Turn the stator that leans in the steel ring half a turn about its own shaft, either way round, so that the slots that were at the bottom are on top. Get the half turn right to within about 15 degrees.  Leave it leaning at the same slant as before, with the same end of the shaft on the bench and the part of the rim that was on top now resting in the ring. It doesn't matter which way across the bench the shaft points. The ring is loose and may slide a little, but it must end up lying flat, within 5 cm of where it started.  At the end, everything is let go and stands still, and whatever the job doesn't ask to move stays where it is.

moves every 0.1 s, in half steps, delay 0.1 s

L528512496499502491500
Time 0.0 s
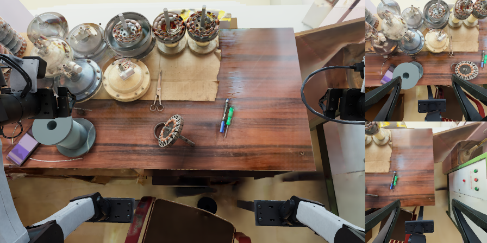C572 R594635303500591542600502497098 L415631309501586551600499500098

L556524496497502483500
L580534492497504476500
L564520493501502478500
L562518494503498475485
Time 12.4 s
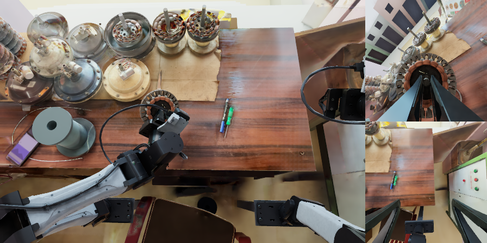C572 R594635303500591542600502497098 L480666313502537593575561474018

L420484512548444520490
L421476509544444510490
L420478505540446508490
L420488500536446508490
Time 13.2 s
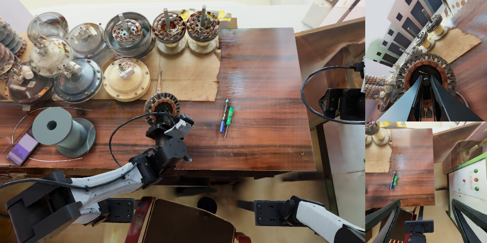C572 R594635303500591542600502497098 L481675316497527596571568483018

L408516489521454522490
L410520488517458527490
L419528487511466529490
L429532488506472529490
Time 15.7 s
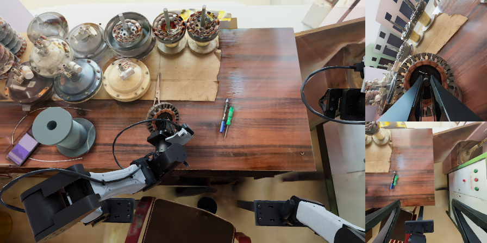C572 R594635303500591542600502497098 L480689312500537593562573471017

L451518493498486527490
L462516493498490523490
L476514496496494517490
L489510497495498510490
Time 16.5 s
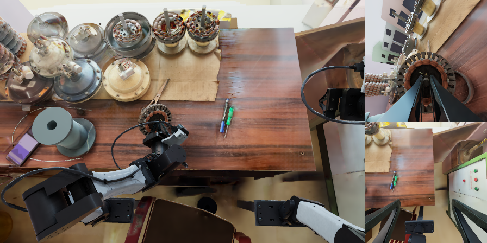C572 R594635303500591542600502497098 L474690311489535593556579477017

L502504499
L502506499
L502506499
L502506499
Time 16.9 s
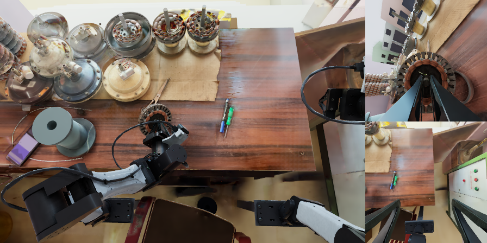C572 R594635303500591542600502497098 L474690311489535593556580477017

L502504499
L501492502503500498490
L501478506510496494490
L501480506510496494490
L501480506508496495490
L501482506508496495533
L500482504508496495533
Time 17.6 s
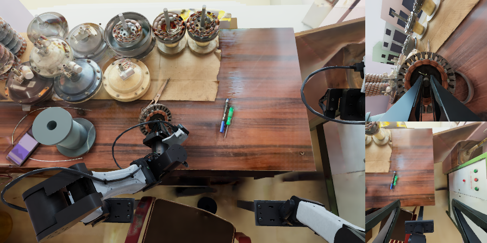C572 R594635303500591542600502497098 L474690311488535593555580477020

L503480505509496492526
L508482505508498490500
L508482505508498490500
L508482505508498490500
L508484505508498490500
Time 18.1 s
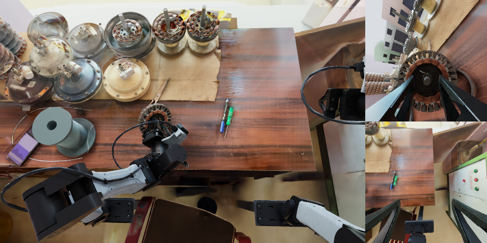C572 R594635303500591542600502497098 L473690312487534593554581478049

L509496499501502494500
L511510495495506496500
L516506488493508497500
L521500480494508499500
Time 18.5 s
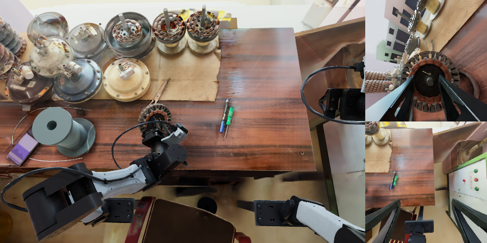C572 R594635303500591542600502497098 L472689312485532593555581481049

L524490471493506497500
L528478461495504496500
L531454448499502491500
L531438433501502490500
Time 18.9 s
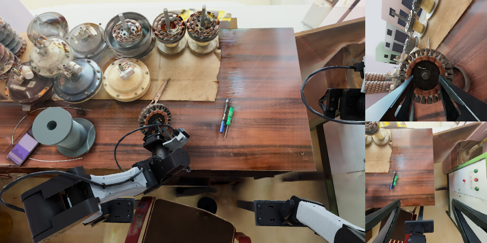C572 R594635303500591542600502497098 L474689308486535593552582477049

L517454447500500493500
L500474469
L490494487
L494494494
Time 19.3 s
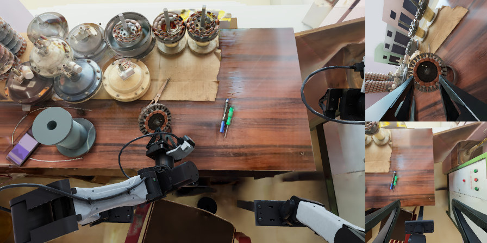C572 R594635303500591542600502497098 L478683301489534593554581477049

L502492496
L505490497499500494500
L508488497500500493500
L509488499500500493500
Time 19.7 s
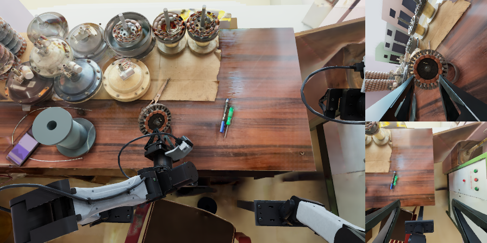C572 R594635303500591542600502497098 L476683300487535593553582477049

L507492500
L504498500
hold
hold
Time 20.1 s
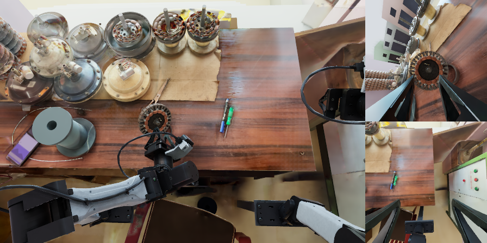C572 R594635303500591542600502497098 L477682300487535593555580478049

hold
hold
hold
hold
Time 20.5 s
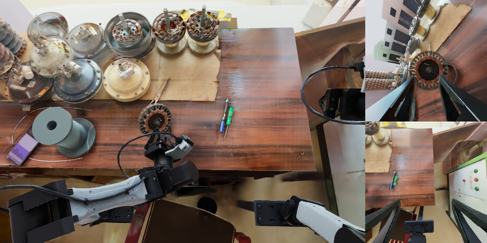C572 R594635303500591542600502497098 L477682300487535593555580478049

hold
hold
hold
hold
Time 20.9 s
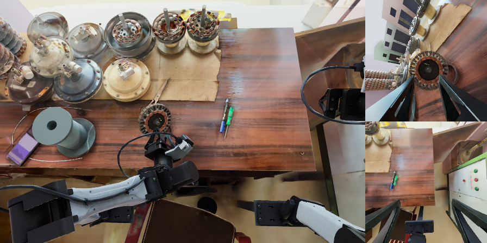C572 R594635303500591542600502497098 L477682300487535593555580478049

hold
hold
hold
hold
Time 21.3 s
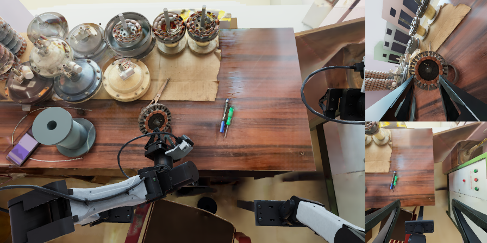C572 R594635303500591542600502497098 L477682300487535593555580478049

done
